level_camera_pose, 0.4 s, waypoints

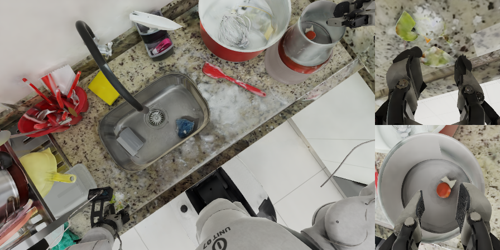R 439 553 357, -57 75 32, 64 17 75, 40. L -242 709 -266, -2 99 12, 99 0 16, 37. Camera 937, 0 100 6, 100 0 0
R610638339443575532564517575040 L439677184498599512599500516037

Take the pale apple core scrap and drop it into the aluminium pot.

R608638338443576532564518574036 L439676184499599513599499514035
